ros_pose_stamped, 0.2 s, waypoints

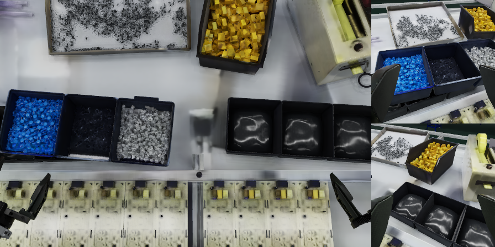R 244 -262 243, 87 43 -25, 44 -90 -2, 82. L 223 294 227, 91 -31 -26, -31 -95 4, 82. Camera 147 8 886, 25 2 -97, 3 -100 -1
right_pose: {position: {x: 0.2441, y: -0.2621, z: 0.2431}, orientation: {x: -0.771, y: -0.173, z: -0.595, w: 0.148}}
right_gripper: {position: 0.0818}
left_pose: {position: {x: 0.2232, y: 0.2942, z: 0.2267}, orientation: {x: 0.786, y: -0.114, z: 0.598, w: 0.112}}
left_gripper: {position: 0.0818}

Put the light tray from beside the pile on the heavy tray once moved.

right_pose: {position: {x: 0.2450, y: -0.2615, z: 0.2408}, orientation: {x: -0.773, y: -0.183, z: -0.590, w: 0.147}}
